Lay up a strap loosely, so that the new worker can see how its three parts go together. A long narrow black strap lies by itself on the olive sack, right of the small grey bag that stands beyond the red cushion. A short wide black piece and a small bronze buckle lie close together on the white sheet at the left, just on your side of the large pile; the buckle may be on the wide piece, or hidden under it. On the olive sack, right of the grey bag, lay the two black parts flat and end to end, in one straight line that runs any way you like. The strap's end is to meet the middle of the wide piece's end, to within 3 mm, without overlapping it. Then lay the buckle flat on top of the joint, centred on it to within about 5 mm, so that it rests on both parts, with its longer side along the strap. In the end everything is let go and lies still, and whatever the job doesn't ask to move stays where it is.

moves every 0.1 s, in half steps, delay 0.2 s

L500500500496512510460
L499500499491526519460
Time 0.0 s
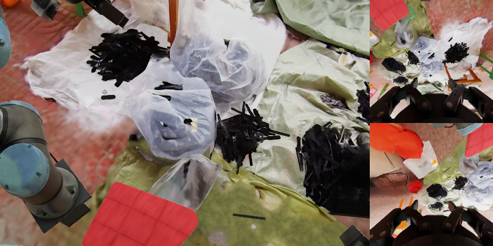C561 R573629261535588531435499576087 L457627392536587534431500573088

L500500500492524517460
L500500500496510507464
L500500500500500500479
L500500500500500500489
hold
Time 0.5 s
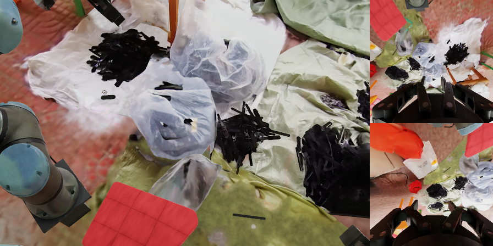C561 R573629261535588531435499576087 L457627392531591527440497580042

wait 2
L505506507
L515526525502502504500
L531560552502506510500
L541600583501512517500
L542636608500516521500
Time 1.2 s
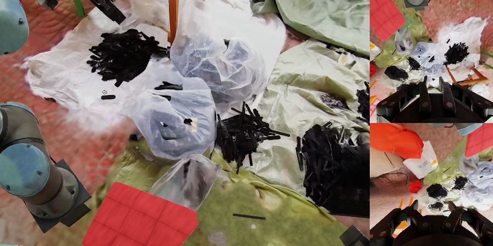C561 R573629261535588531435499576087 L459629395531591527441496581036

L530672627498520526500
L509706635497522527500
L481738637494524527500
L449760627490526526500
L418774612487528523500
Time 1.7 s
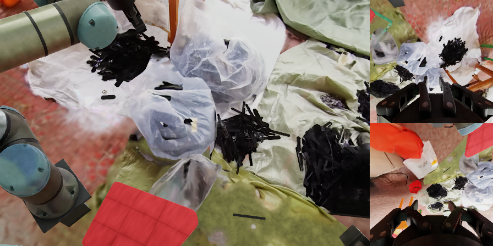C561 R573629261535588531435499576087 L465670424516596522456487589036

L388776585485528522500
L369770554484526518500
L360752524484524515500
L360728497484522512500
L370694476485520508500
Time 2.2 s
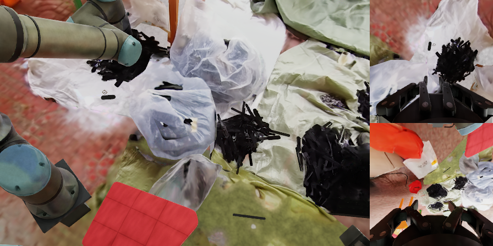C561 R573629261535588531435499576087 L441730442504599510478491597036

L388658466486518506500
L415616466489514503500
L446570476493508502500
L477530487
L493508496
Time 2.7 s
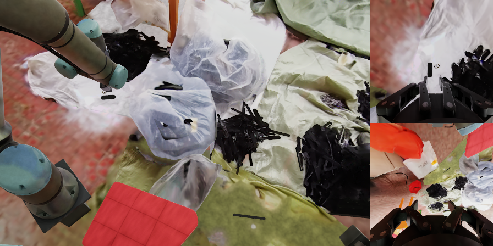C561 R573629261535588531435499576087 L419762436500600501490499600036

hold
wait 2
L503518497
L507546493
L508558488
L505538491
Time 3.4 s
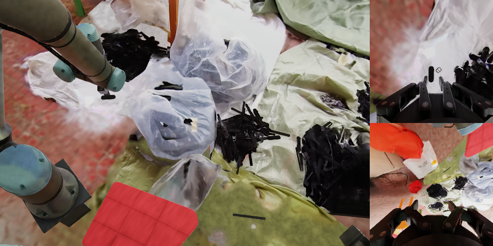C561 R573629261535588531435499576087 L417766435500600500491500600036

L501512496
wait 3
L501502499
L501504499
L501504499
L500504500
L500504500
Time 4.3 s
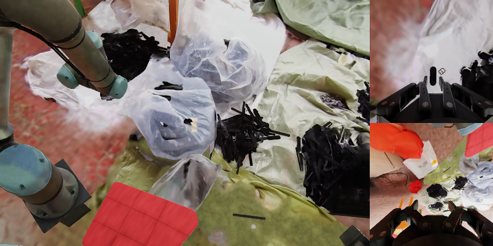C561 R573629261535588531435499576087 L418772434500600500491500600036

L500506500
hold
hold
L501502501
hold
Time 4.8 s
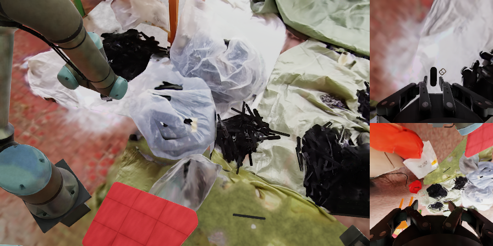C561 R573629261535588531435499576087 L418773434500600500491500600036

hold
hold
L500502500
hold
hold
L500502500
hold
hold
L500502500
hold
hold
L500502500
hold
L500504500
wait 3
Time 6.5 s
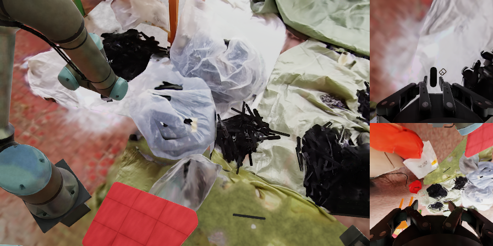C561 R573629261535588531435499576087 L418774434500600500491500600036

L500502500
hold
hold
L500502500
hold
hold
L500502500
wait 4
L500498500
L499496499
hold
hold
L500498500
hold
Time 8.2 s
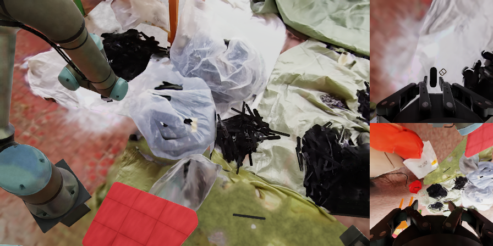C561 R573629261535588531435499576087 L418774434500600500491500600036

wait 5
L500500500500502500464
L500500500500500500464
L500500500500500500464
L500500500500500500480
L500500500500500500482
L500500500500500500482
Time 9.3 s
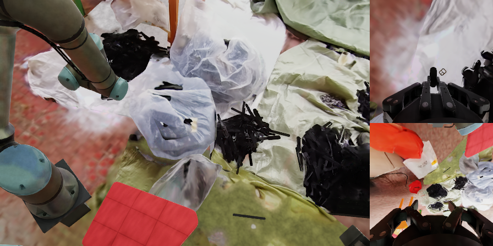C561 R573629261535588531435499576087 L418774434500600500491500600019

L500490500500500500482
L500478500
L500452500
L500436500
L501408499
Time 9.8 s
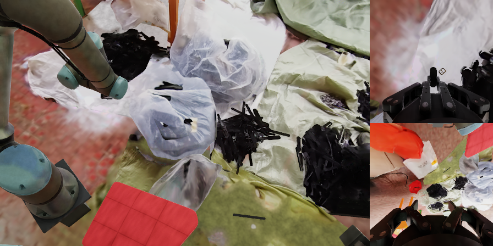C561 R573629261535588531435499576087 L418771434500600500491500600019

L501392499
L515380489501502501490
L527382482
L548392465500504500490
L556400456
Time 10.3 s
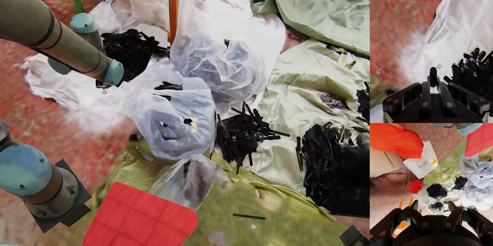C561 R573629261535588531435499576087 L419750433500600500492500600019

L572416444500504500490
L579426440
L583434435500504500490
L583434435
L585434434500504500490
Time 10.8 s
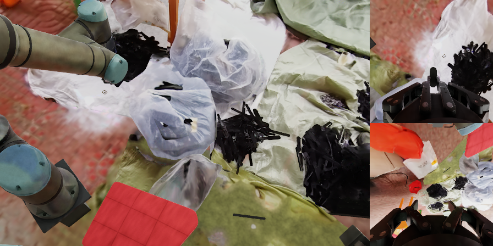C561 R573629261535588531435499576087 L434729422500600500494500600019

L585434434500504500490
L585434434
L585432437501504499490
L588432436
L585432437501506499490
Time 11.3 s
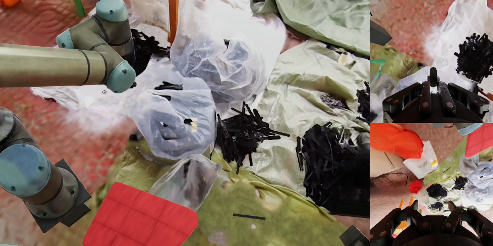C561 R573629261535588531435499576087 L452715406500600499497501600019

L586432435
L586432435500504500490
L586432435500502500490
L585432437500504500490
L586432435
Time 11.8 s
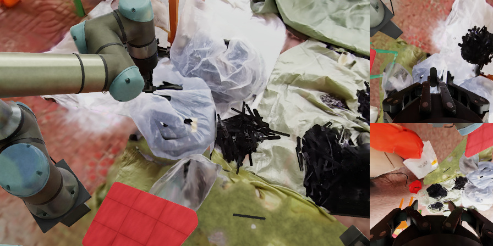C561 R573629261535588531435499576087 L473698390500600500500500600019

L586432435500504500490
L586434435
L586434435
L578442441500502500490
L568448449
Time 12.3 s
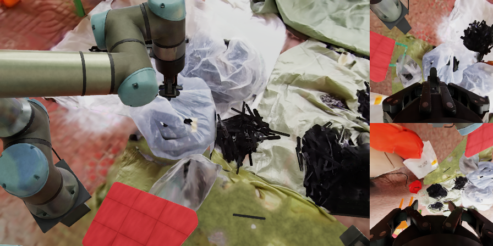C561 R573629261535588531435499576087 L492683376500600500503500600019

L540470471
L519488488
hold
hold
L514504497
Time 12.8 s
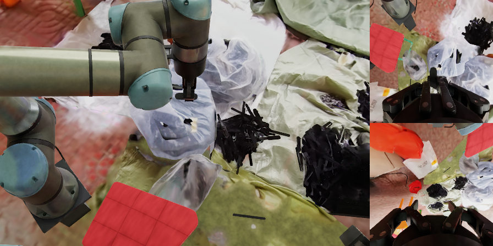C561 R573629261535588531435499576087 L500676369500600500504500600019

L550516483500502500490
L603532464
L654554440500506500490
L688578415
L708606387500508500490
L710630361
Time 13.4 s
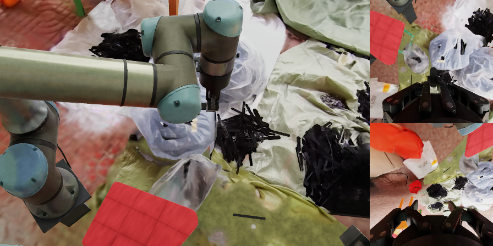C561 R573629261535588531435499576087 L520683362500600500506500600019

L699650343500508500490
L675662332
L645664335500506500490
L610652349
L578622379500504500490
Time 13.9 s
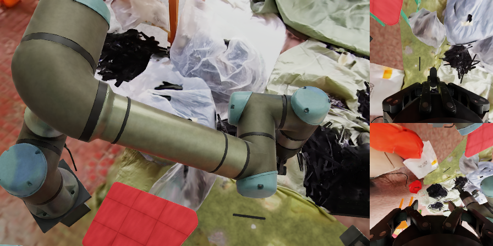C561 R573629261535588531435499576087 L566718326500600500511500599019

L544580421
L520536464
L505510491
hold
hold
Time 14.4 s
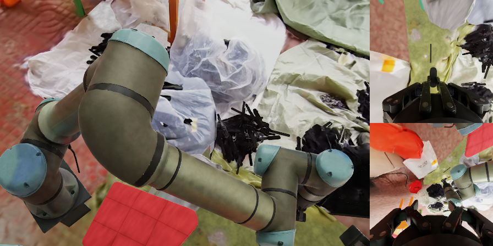C561 R573629261535588531435499576087 L576734309500600500512500599019

hold
L507548495
L514652488
L509746484
L495732487
L491628495
L493536499
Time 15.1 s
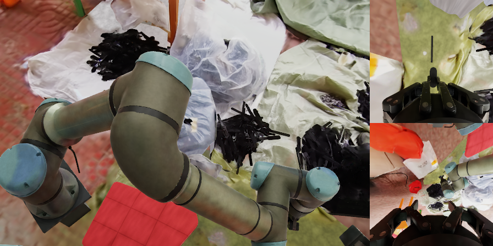C561 R573629261535588531435499576087 L578762307500600500512500599019

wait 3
L497502500
L497504500
L499504499
L499506499
L499506499
L499508501
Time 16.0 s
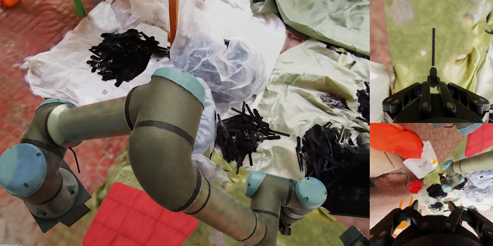C561 R573629261535588531435499576087 L577773307500600500512500599019

L499508501
L499506501
L500504500
hold
L500504500
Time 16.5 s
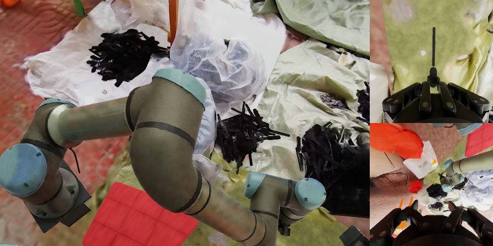C561 R573629261535588531435499576087 L577774307500600500512500599019

L500504500
hold
hold
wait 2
L500500500500500500518
L500500500500500500518
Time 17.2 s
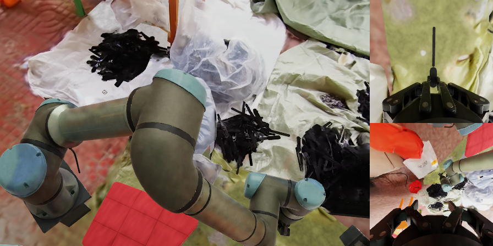C561 R573629261535588531435499576087 L577774307500600500512500599019

L500500500500500500518
L500500500500500500511
L500488500
L500478500
L500450500
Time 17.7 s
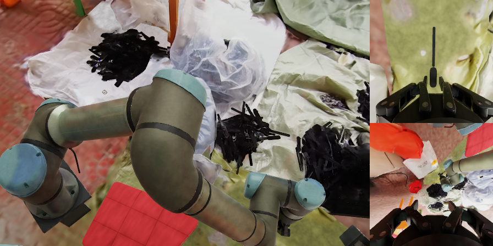C561 R573629261535588531435499576087 L577774307500600500512500599037

L500432500
L497402503500504500500
L495388506
L480378517500510500500
L467382527500510500500
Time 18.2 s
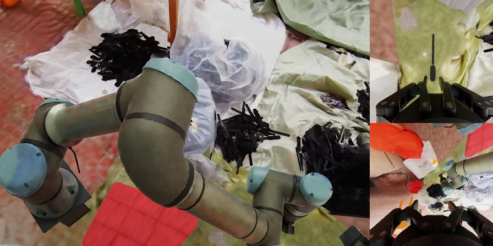C561 R573629261535588531435499576087 L577761307500600500513500599037

L447394544500514500500
L436402553500514500500
L424418563500516500500
L418424566500516500500
L415430569500516500500
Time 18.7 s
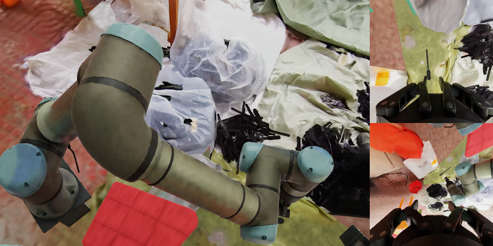C561 R573629261535588531435499576087 L567737315499600500523500597037

L415430569500516500500
L417430568500518500500
L415430569500518500500
L414430568501520499500
L415432569501518499500
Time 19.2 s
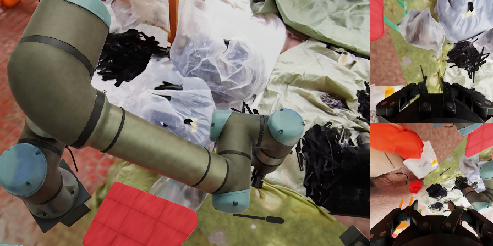C561 R573629261535588531435499576087 L548722330499600500535500594037

L414432568500520500500
L415432569500518500500
L414430568499520499500
L414432568499520499500
L414432568500520500500
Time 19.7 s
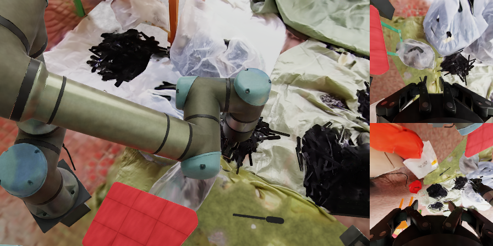C561 R573629261535588531435499576087 L530707345500600500549500587037

L414432568500518500500
L414432568500518500500
L414432568500518500500
L415432566500518500500
L414432568500516500500
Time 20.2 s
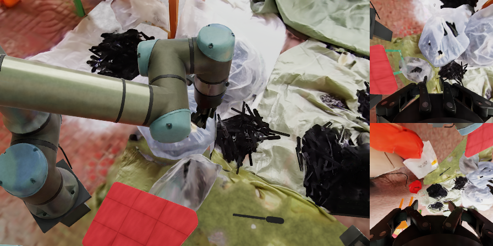C561 R573629261535588531435499576087 L511691360500600500561500579037

L414432571500516500500
L415432569500516500500
L417430568500516500500
L415430566500514500500
L424438560501512499500
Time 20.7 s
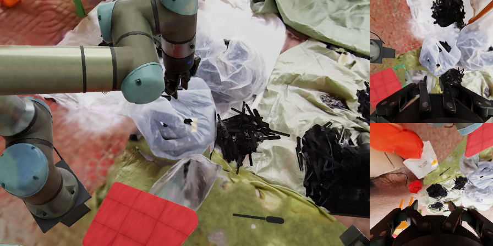C561 R573629261535588531435499576087 L492677376499600500571501570037

L432446554501510499500
L462468530501506499500
L482484514
hold
hold
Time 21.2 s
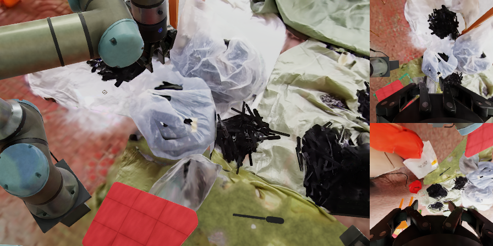C561 R573629261535588531435499576087 L478666387500600500576500565037

L499508510
L499530534
L494568573500498500500
L480606609499496501500
L460640636499492501500
L429666652499492501500
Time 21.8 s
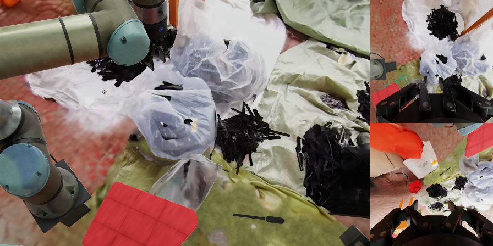C561 R573629261535588531435499576087 L477675398500600500576499565037

L396686656500492500500
L363698648500492500500
L335700628500490500500
L316696601499490501500
L308680571499492501500
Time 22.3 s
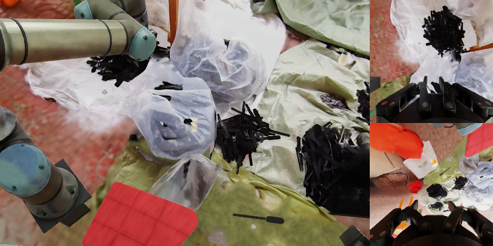C561 R573629261535588531435499576087 L457711428500600500572499570037

L318660543499494501500
L341632517500494500500
L377600502
L422562497
L464526497
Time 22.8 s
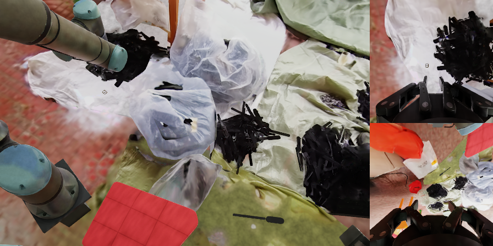C561 R573629261535588531435499576087 L415750441500600500567500574037

L491508498
hold
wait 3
L500524500
L502578504
L500628503500498500500
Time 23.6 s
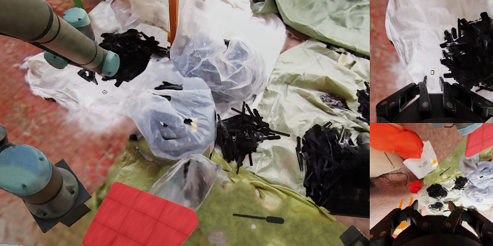C561 R573629261535588531435499576087 L411754441500600500567500574037

L499622499
L499566499
L500516500
hold
hold
